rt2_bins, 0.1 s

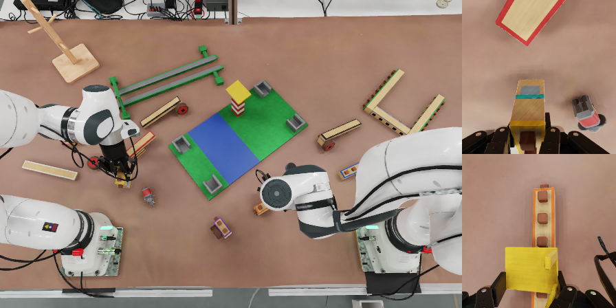R 133 -142 50, 19 -17 -97, -85 -52 -8, 65. L 191 417 70, -50 3 -87, -7 -100 0, 32. Camera -87 15 1036, 35 1 -94, -1 -100 -1

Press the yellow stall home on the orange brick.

0 128 128 128 128 130 129 179 128 128 128 128 128 128 254
